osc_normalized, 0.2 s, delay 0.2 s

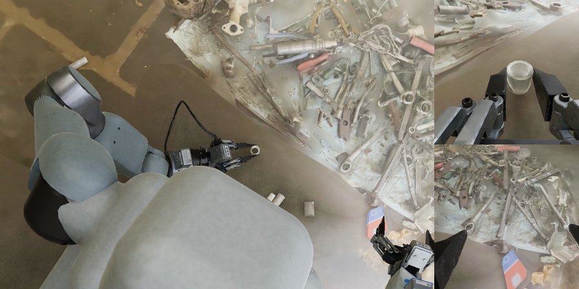R 305 -341 224, 79 19 -58, 23 -97 1, 101. L 303 45 34, 66 -66 -36, -71 -70 0, 25. Camera 55 8 1467, 15 9 -99, 52 -85 0

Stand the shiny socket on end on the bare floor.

[0.000, 0.000, 0.000, 0.000, 0.000, 0.000, -1.00, -0.002, -0.010, -0.031, -0.004, 0.000, -0.003, 0.61]
